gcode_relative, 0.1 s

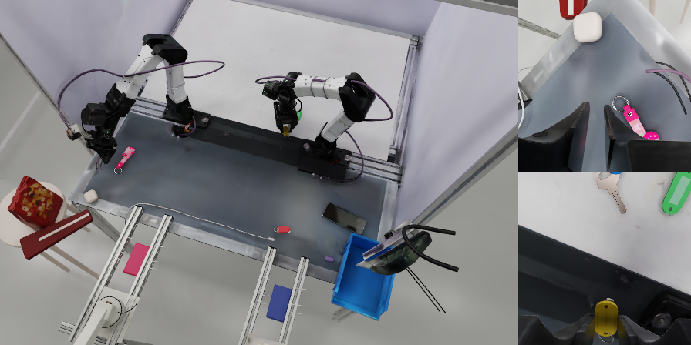R 22 -125 79, 9 3 -100, 40 -92 1, 22. L -333 477 122, -67 31 -68, 63 71 -30, 15. Camera -797 -288 1351, 42 14 -89, 30 -95 -1

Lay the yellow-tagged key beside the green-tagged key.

T1 G91 G1 X11.5 Y-3.4 Z0.1 A-0.1 B0.0 C-2.0 S0.0
T2 G91 G1 X0.0 Y0.0 Z0.0 A0.0 B0.0 C0.0 S16.0
